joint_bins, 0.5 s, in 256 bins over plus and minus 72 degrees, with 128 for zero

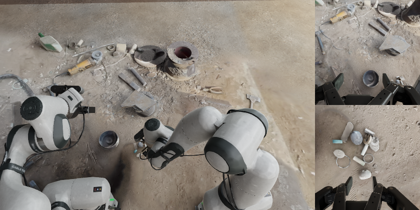R joints 11 13 36 -149 -15 158 12, 278 35 50, -2 3 -100, 73 -68 -4, 50. L joints 7 -64 4 -163 -3 129 10, 355 356 400, 51 -1 -86, -1 -100 1, 89. Camera -95 -26 1170, 53 4 -85, 4 -100 -2

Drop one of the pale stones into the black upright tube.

128 134 126 130 119 130 115 145 128 128 128 128 128 128 128 255
